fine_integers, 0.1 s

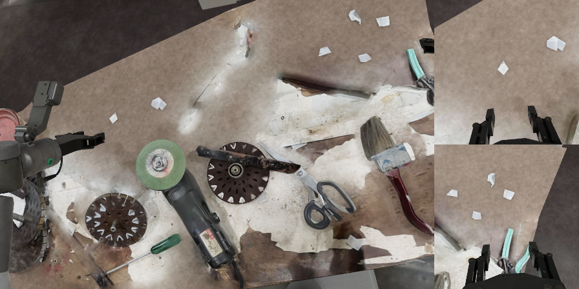R 487 -366 151, 60 21 -78, 33 -94 0, 54. L 470 376 102, 45 -14 -88, -28 -96 1, 47. Camera 158 -47 850, 29 17 -94, -16 -96 -22
48700,-36590,15062,-28201,-4826,-10025,5444,47030,37646,10153,29452,-4140,7275,4688

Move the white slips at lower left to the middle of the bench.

53203,-35151,12343,-28901,-4309,-9000,5375,50926,37212,7034,30179,-4150,5430,4658
